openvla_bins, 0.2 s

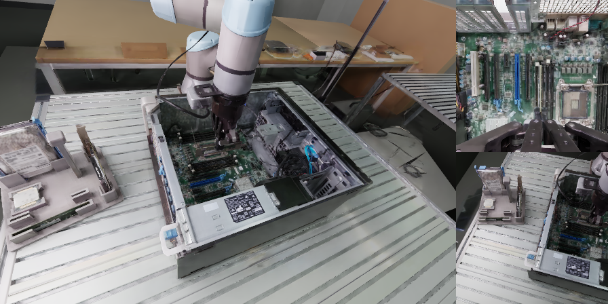R -22 -17 523, -18 66 73, -39 -73 57, 1. Camera 500, 18 -66 -73

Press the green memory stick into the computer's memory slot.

126 132 132 128 128 128 0
